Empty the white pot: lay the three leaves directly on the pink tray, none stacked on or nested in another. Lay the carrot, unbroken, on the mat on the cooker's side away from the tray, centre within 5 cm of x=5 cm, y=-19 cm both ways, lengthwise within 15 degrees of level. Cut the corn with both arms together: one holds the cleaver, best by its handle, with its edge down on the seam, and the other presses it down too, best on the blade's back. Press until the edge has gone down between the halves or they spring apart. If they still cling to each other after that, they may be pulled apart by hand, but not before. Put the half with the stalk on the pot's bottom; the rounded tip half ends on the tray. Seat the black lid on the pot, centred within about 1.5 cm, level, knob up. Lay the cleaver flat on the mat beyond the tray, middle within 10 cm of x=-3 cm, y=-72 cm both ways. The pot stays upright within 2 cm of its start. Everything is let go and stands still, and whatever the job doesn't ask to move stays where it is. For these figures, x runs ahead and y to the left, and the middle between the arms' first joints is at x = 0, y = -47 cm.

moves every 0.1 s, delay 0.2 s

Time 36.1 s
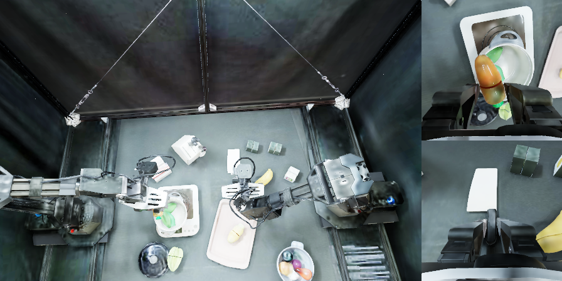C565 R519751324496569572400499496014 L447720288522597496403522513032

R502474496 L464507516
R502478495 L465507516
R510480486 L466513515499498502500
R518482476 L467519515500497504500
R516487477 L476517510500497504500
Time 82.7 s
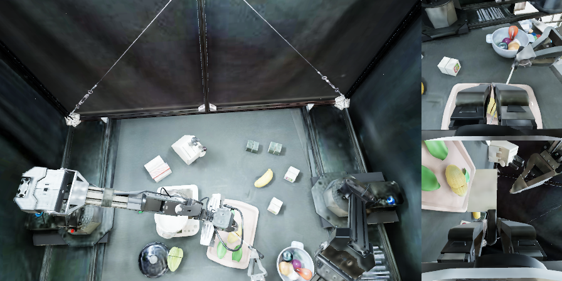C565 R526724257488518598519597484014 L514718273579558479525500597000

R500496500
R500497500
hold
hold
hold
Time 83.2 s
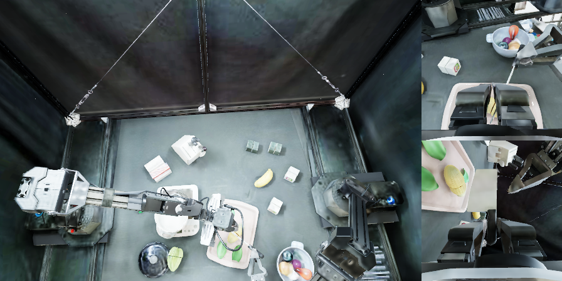C565 R526723257488519597518597483014 L514718273579558480525500597000

hold
R498502501499500499490 L500505501
R497503502498501498490 L499509501501501499500
R496504503497502497490 L500510501
R497504503497502497490 L500509502
R498505501 L500508501
R500506501 L500507501
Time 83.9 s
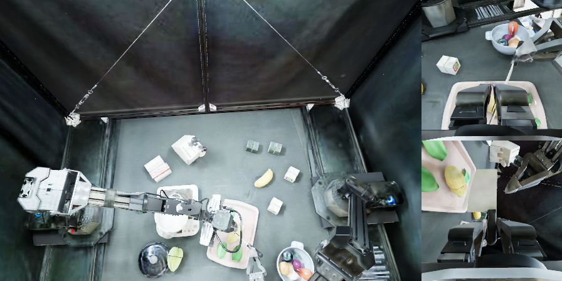C565 R525723258489521597520596482014 L514721273579558479527497596000

R501507501 L500508501
R501507501 L500507500
R501505501 L501503500
R501504501 L500502500
R501503501
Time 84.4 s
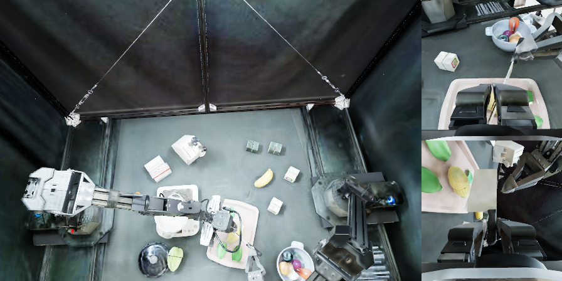C565 R525725258489523597521596480014 L513724273579558480527498596000

R501503501
R501503500
R501502501
R500502500
hold
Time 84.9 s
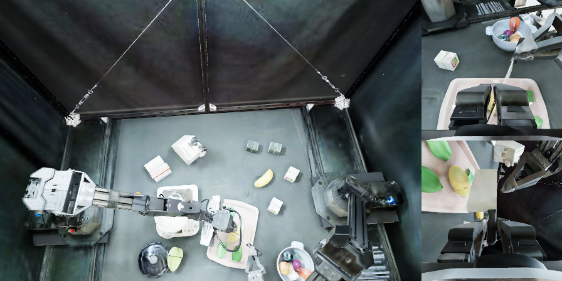C565 R525725258490523597521596480014 L513725273579558480526498597000

hold
R500503500 L500501500
R501504501 L500503501
R502506502 L500504501
R502506502 L500506501499499501500
R502506502 L501505501
R502506502 L500505501
R503507503 L500503501
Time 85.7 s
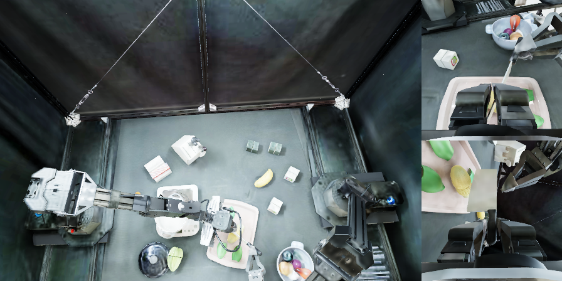C565 R525727259490523597520596479014 L513726273579558480526498597000

R503506503
R503506502
R500500500500500500490 L500500500
R500500500 L500500500
hold
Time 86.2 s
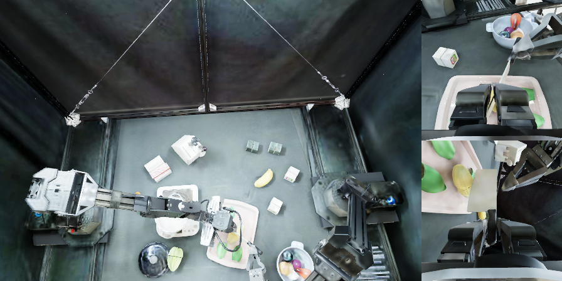C565 R526728260489523597519596480014 L513727273579559480526499597000

hold
R500498500
R500496500
R501497501
R502497502
R501497501
R501497501
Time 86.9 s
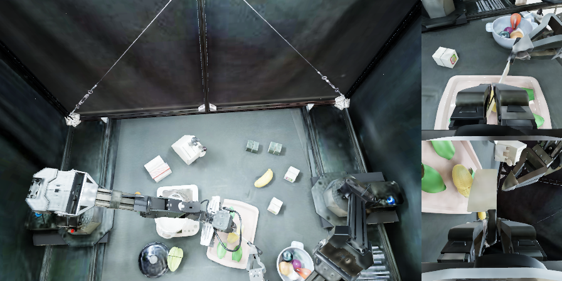C565 R526728260489522597519596480014 L513727273579558480526499597000

R501497500
R501496500
R500497500
R500497500
R499497500
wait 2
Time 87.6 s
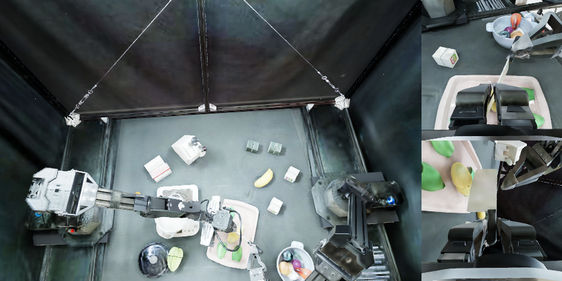C565 R526727260490523597520596480014 L513727273579558480526499597000

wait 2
R500501500 L500504500
R500502500 L500507500
R500503499 L500510500
R500504500 L499510499
R500504500 L498510499
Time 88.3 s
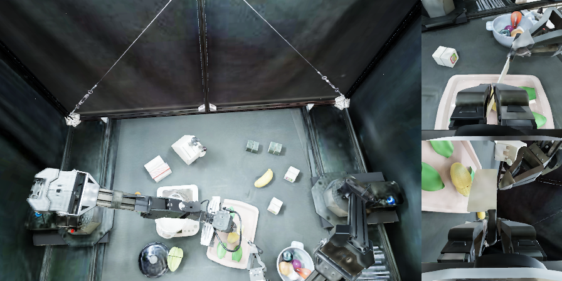C565 R526727260490523597520596480014 L513729273579559480526498597000

R500503500 L496512500
R500504500 L496514500
R499504500 L494517499
R499504500 L493520500
R499505500 L492522500500500503500
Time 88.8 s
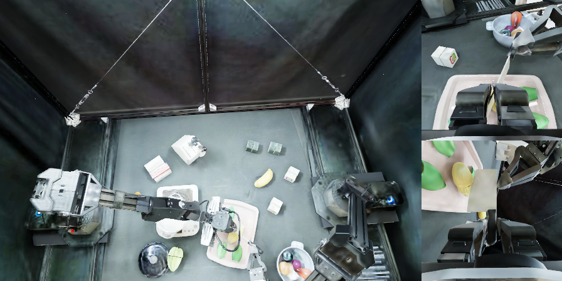C565 R526728260490523597520596479014 L514730273580556480526498597000

R499505500 L491524500500500504500
R499506500 L490527500500500505500
R499507500 L489530500500500505500
R499507500 L488533500500499506500
R499510500 L489532500501499506500
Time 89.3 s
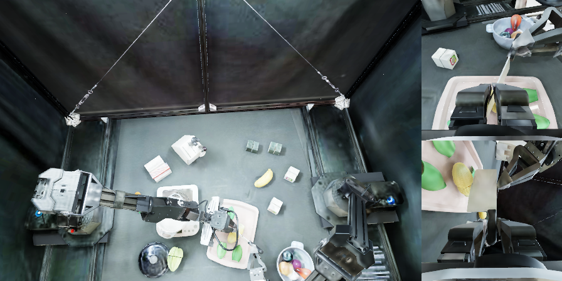C565 R526728260490524597520596479014 L514730273582554479526498597000

R501509500 L493520500500500504500
R501506499 L494516499500500504500
R501506499 L495513498500500503500
R502507499 L497510498
R501507499 L498510499
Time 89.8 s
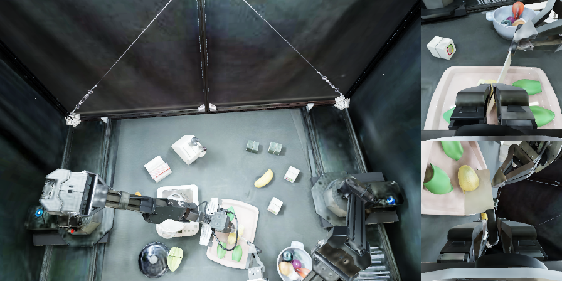C565 R526731260489524596521595478015 L513737274580556480525499597000

R501509499 L499507499501500503500
R501510499 L500505499501500503500
R501510500 L501505498
R500509500 L500505499
R500508501 L500505499
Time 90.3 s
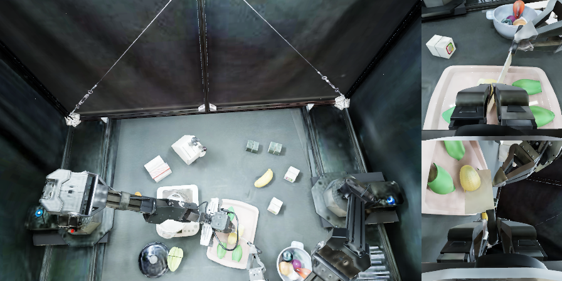C565 R526732260489523597519596480015 L513737273579557480525499597000

R499507501 L499504499
R499507501 L500504499
R500507501 L500504499
R500505501 L500504499
R499504502 L499504499
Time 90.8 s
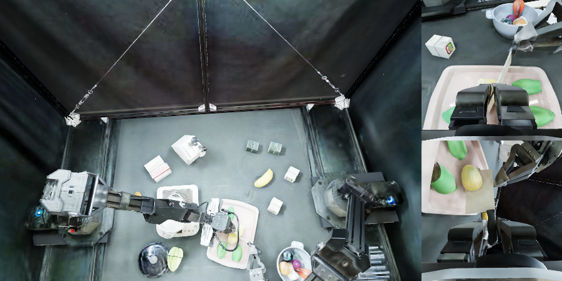C565 R526733260489522597519596480015 L513737273579558480525499597000

R499504502 L500503499
R499503502 L499504499
R499503502 L500503499
R499503502 L500503500
R499503502 L499504500
R499502501 L499504499
R499502501 L499504499
R499502502 L500497499498498505500
R499502502 L500494500498497506500
R499502501 L501490501499497506500
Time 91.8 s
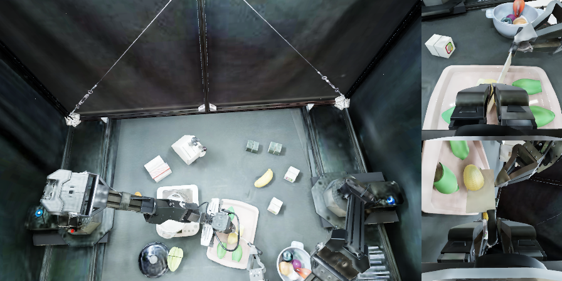C565 R527734260489522597520596480014 L513737273579559480524500597000

R499502502 L502484502500497505500
R499501501 L504484501501498504506
L506481501502499502506
L508479502501497503506
L508479499500497505508
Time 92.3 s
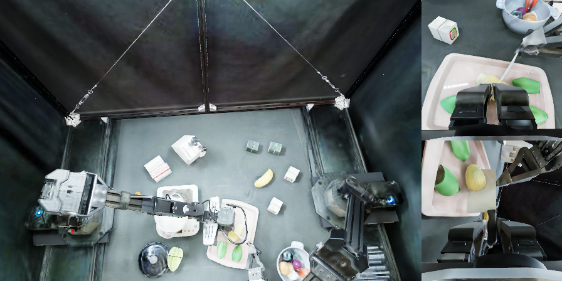C565 R526735260489523597520596480014 L512738275572567483514510598001

L507480500500497505507
L506482501500495507500
L506484502498493510507
L507484502497491511507
L507489502496490513510
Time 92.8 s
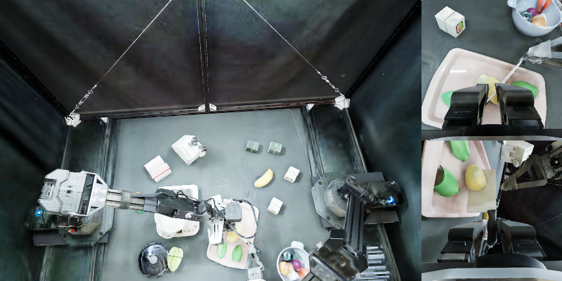C565 R526735260490523597520596480014 L513735275564575486501518598008

L507491504495489514507
L507490504495489514510
L507490505494489514507
L507490506494488513510
L507490507494487514507
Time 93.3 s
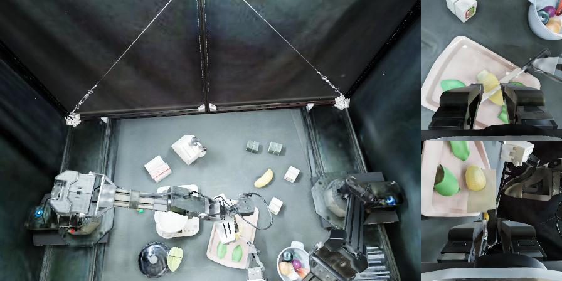C565 R526735260490523597520596480014 L514733276547587487479525595023

L507490507494487514510
L507490506493487514507
L506490506493487513510
L506490506493487513507
L506490504493487513510
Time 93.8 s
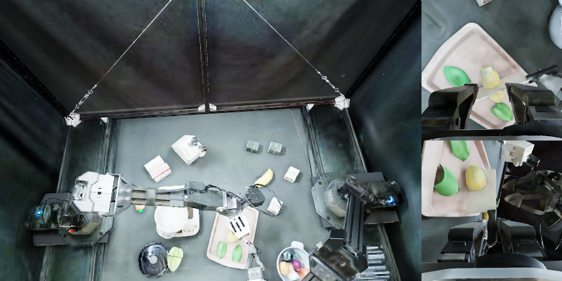C565 R526735260490523597520596480014 L515733277527595485455527585038

L505490504493487514507
L505492503493488513506
L505494503494488512500
L505495501495491508500
L504497500497494505500
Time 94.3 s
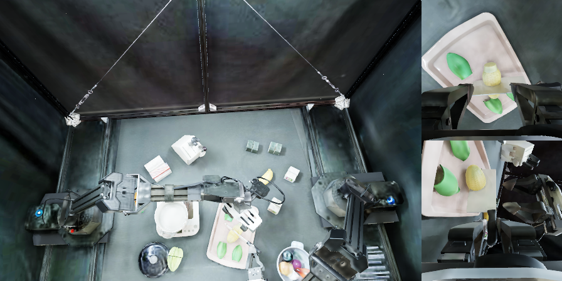C565 R526735260490523597520596480014 L516734278508597477433522571051

L503497498497496503500
L503497498498496502500
L503496499498496502500
L504493500499497500500
L504491500
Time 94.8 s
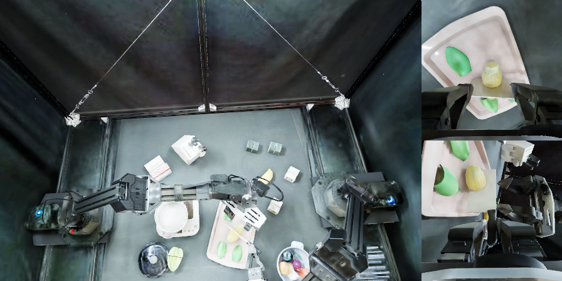C565 R526735260490523597520596480014 L516737278499596473426518564051

L504490501
L504489502
L504489502
L503490501
L502492501
L502493500
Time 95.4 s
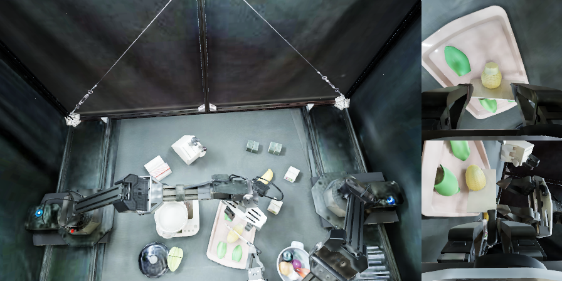C565 R526735260490523597520596480014 L516737278499596472424517563051

L501493500
L501493500
L501495500
hold
hold
hold
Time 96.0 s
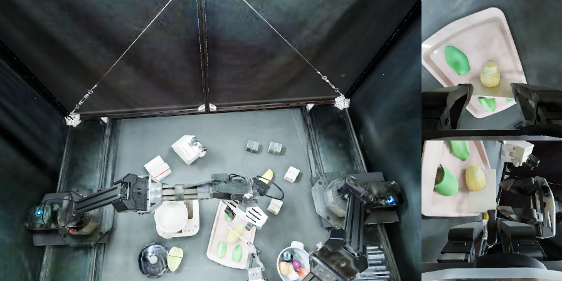C565 R526735260490523597520596480014 L517736278500596472424518563051

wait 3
L499509497
L498517494499499500500
L496523492
L495524491
L496517493
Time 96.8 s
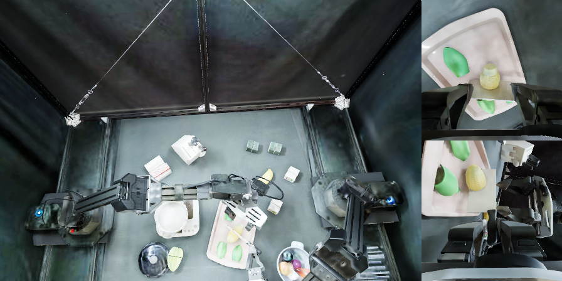C565 R526735260490523597520596480014 L517738277501596472424519562051

L496515492
L496515491
L496514490
L496512490
L496513491
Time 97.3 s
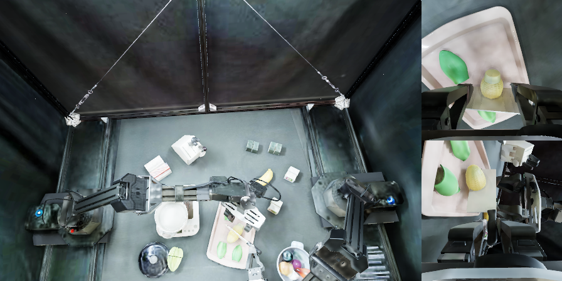C565 R526735260490523597520596480014 L517743277502596471423520560051

L496515491
L496517492
L495518492
L494517492500502503500
L494515493500502503500
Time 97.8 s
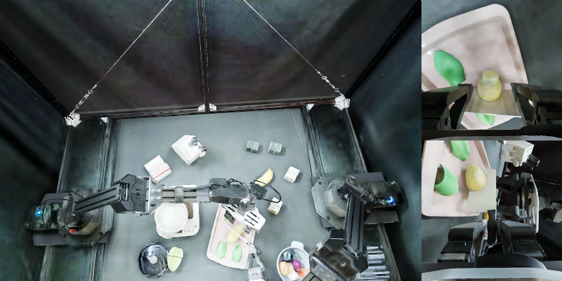C565 R526735260490523597520596480014 L517745276503596471423521560051

L494515494500502503500
L494515494500502503500
L494515494500502503500
L495513495
L497508497
L499504499
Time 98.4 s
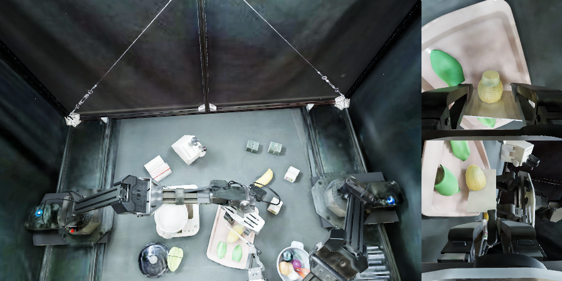C565 R526735260490523597520596480014 L516747274502596471423520561051

L499502500
hold
hold
hold
L500499500500500500468
L500500500500500500468
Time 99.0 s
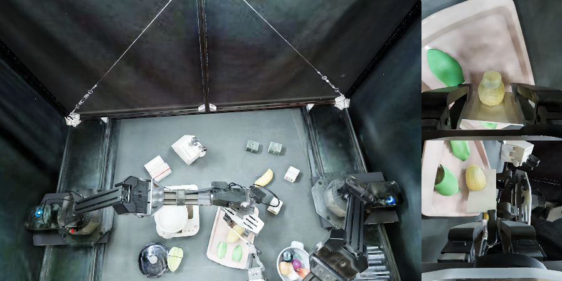C565 R526735260490523597520596480014 L516749274500596471424519562051

L501499500500500499480
L500500500500500500488
L501499500500500500488
L500499500500500500488
L501498501500502499490
L502497502500505498490
L503496503500507497490
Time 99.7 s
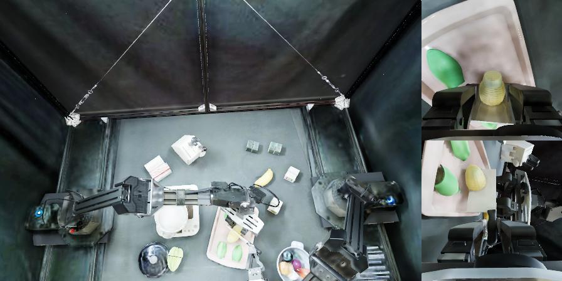C565 R526735260490523597520596480014 L516749274500596471424519562032

L504495503500508497490
L504495504500506498490
L504494505500504498490
L505493506
L506491506
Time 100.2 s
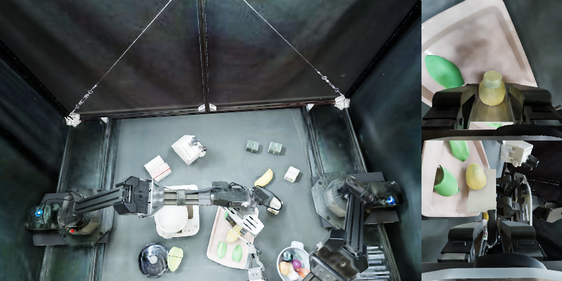C565 R526734260489522597520596480014 L516748274500596471431521569032

L506488507500498498490
L505486508500497498490
L503473509500493495490
L502459510500490492490
L501454510500490491490
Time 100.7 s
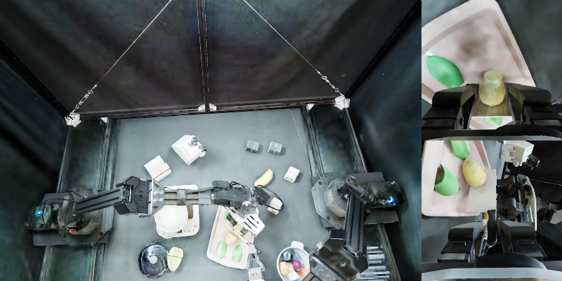C565 R526735260490523597520596480014 L516746274500596471432521570032

L501459509500492492490
L501474508500494495490
L501484506500496497490
L501489506500498498490
L502491506
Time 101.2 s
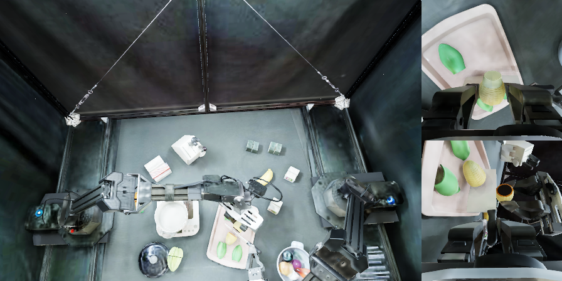C565 R526735260490523597520596480014 L516734276510595472427526563032

L502490506
L502490506
L502493505
L501496503
hold
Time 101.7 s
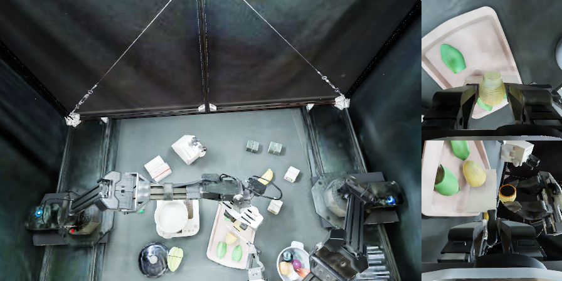C565 R526735260490523597520596480014 L516733277511595472427527563032

hold
hold
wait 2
L490491502
L480481505
L471476508
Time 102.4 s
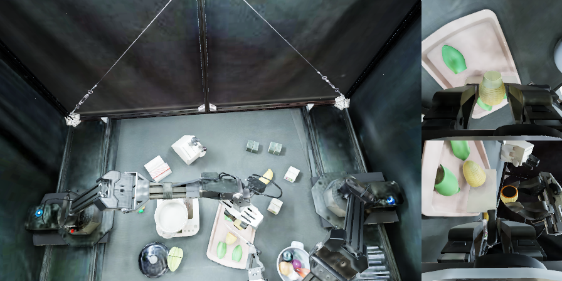C565 R526735260490523597520596480014 L516732277512595472427527562032

L466478509501500501490
L464481509
L475489506
L473496506502501503490
L466501506504501505490
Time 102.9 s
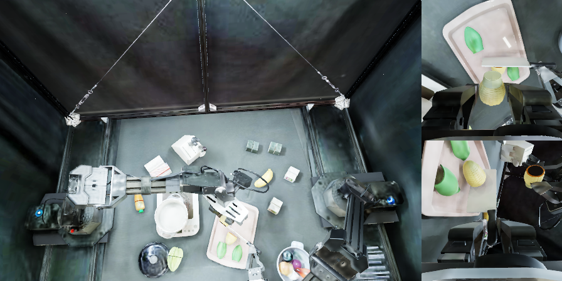C565 R526735260490523597520596480014 L503722279512595473426527562032

L459500508505501507490
L470501506504501505490
R500492500499500501490 L469503505503500506490
R500484500 L464505505504500507490
R500476501499501502490 L457505506505500507490
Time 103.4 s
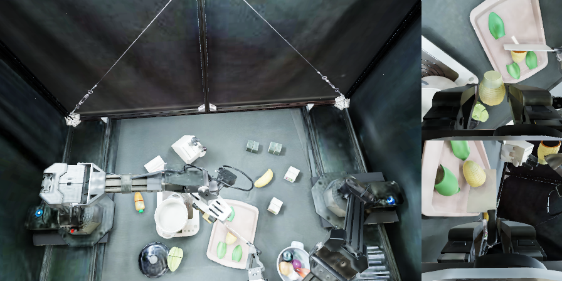C565 R526735260490523597520596480014 L490719282507597477425520563032

R500478501 L468505504504501506490
R501475501498501503490 L468505504504501506490
R502472502498501503490 L463506504504501507490
R503467502498501503490 L458505504504501508490
R503475502 L468506502503501507490
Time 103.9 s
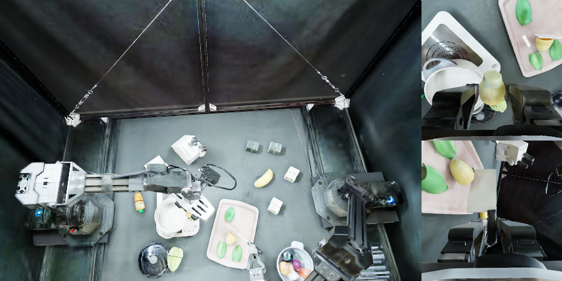C565 R526728260490524597517596478014 L475718284501599483424512564032

R508479503496501505490 L470515501503501507490
R513481503493502509490 L467524501504501507490
R512484502493502509490 L473523501503501506490
R517488502492503511490 L484531498502501504490
R523491503489504514490 L492540496501501503490
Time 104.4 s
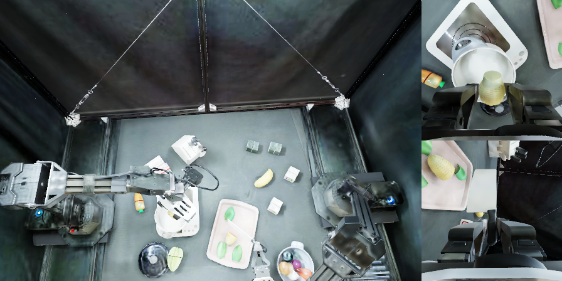C565 R529719261490528596510596473014 L461721286494599487423504564032

R518492502491503511490 L495533496501501503490
R520494502491502511490 L495531495500501504490
R525495504490504514490 L495532496500501504490
R530494504487504517490 L495534495500501505490
R532494505486504517490 L494533495500502505490
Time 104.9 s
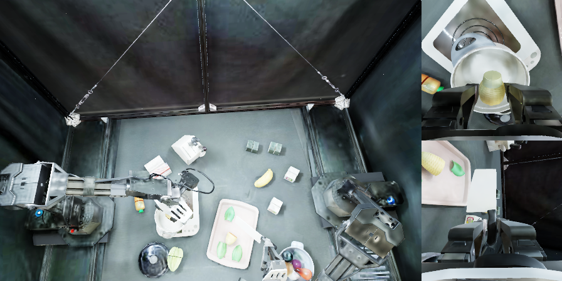C565 R536716263490538592492592461014 L458730285495599489423503563032

R532496505486504517490 L495524495500502504514
R532497505487505517490 L495517496500502504512
R532500505487505516490 L496501498500502504509
R533503505487504516490 L497488499500502505500
R531506504488504516490 L498474498500502504500
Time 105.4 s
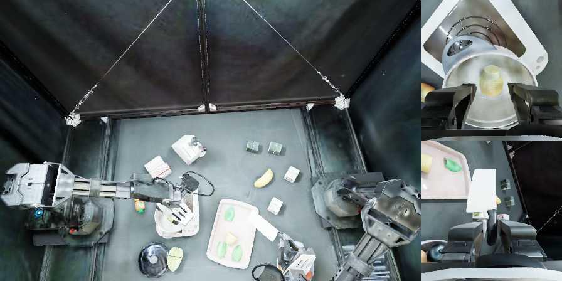C565 R549714266484553583465576445014 L458736285495599489423503563043

R530508503489504514490 L500464497
R523507503492503510490 L500471497
R522508503492502509490 L492484485
R522510504492503510490 L485494472
R523511503492503510490 L480499466
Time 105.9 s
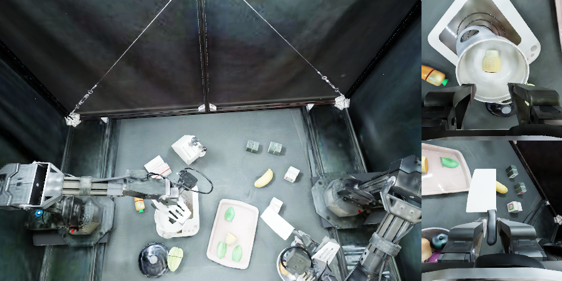C565 R560716267476563574447555436014 L456724284492599488423502564043

R523512503493503510490 L476504464500502503500
R523512503493503511490 L474507465500501503500
R523512503493502510490 L475508465500501503500
R526513504491503512490 L477512466501501503500
R530515504490504514490 L479516467501501504500
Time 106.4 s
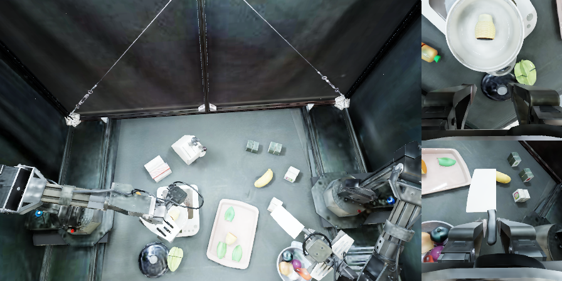C565 R569719268469568566435535433014 L449721271494599488423503563043

R531517504489504515490 L484519472503494503500
R530518505489504515490 L488520477504487501500
R525523505492502512490 L492523482505483501500
R520526505496501507490 L494524485506485501500
R514523505499501504490 L496521490505489502500
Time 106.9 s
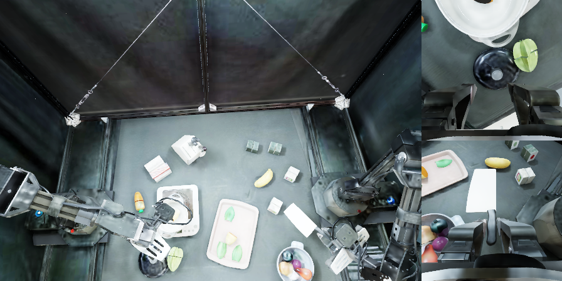C565 R580725269457572555425505434014 L443725258496599489416503553043

R509521505 L496523491505490502500
R506519505 L496524492505489502500
R505517505502500501490 L496524492505491503500
R505514506 L496521494505494503500
R504509505 L495520496505495504500
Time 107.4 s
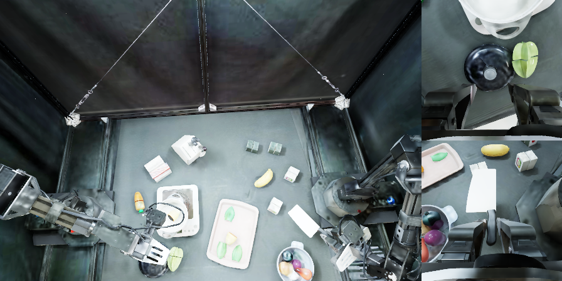C565 R585733269453572551424497435014 L443729253501600493406504534043

R502506505504500500490 L495519496504495503500
R502504506504500500490 L495520496504495504500
R502504505503500500490 L495519496505495504500
R502504506503500499490 L495519496505495504500
R501504505503500499490 L495516497504498503500
